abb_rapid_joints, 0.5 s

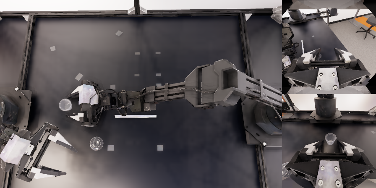R joints -5 54 -12 -15 -24 11, 39 235 15, -3 94 -33, 100 4 0, 57. L joints -36 -25 72 -30 -21 23, -147 183 138, -35 -81 -47, -92 40 1, 60. Camera -135 -33 787, 27 2 -96, 0 -100 -2
T_ROB_R: MoveAbsJ [-5.2,54.1,-11.8,-15.1,-23.5,11.2], vmax, fine, tool0;
T_ROB_R: g_MoveTo 56.9;
T_ROB_L: MoveAbsJ [-35.8,-24.7,72.2,-30.2,-21.5,22.6], vmax, fine, tool0;
T_ROB_L: g_MoveTo 59.7;

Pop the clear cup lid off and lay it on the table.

T_ROB_R: MoveAbsJ [-4.8,54.1,-12.1,-15.4,-23.5,11.5], vmax, fine, tool0;
T_ROB_R: g_MoveTo 60.1;
T_ROB_L: g_MoveTo 60.0;
